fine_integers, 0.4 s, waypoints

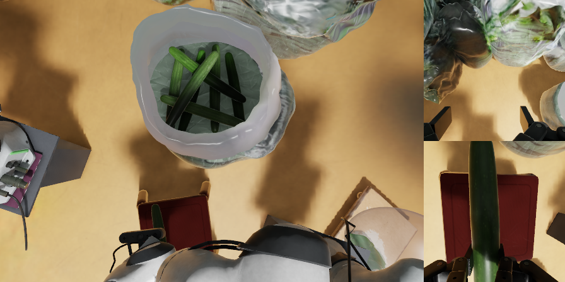R -150 -30 396, 7 -19 -98, 46 -86 20, 33. L 350 536 888, 46 2 -89, 2 -100 -2, 88. Camera 169 -14 1431, 5 -4 -100, 35 -94 6
-15029,-2966,39577,28536,7139,376,3272,34979,53597,88769,-30313,-159,-7370,8840

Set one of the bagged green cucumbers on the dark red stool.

-15613,-1916,28964,28693,7210,590,0,34978,53597,88768,-30314,-160,-7369,8840
